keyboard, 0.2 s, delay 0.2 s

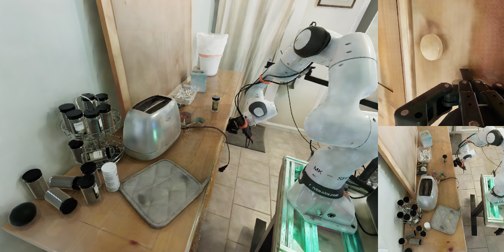R 250 659 987, -75 63 22, -60 -78 19, 1. Camera 795, 3 54 84, 100 -5 0

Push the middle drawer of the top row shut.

> a3 f1 w1 x1
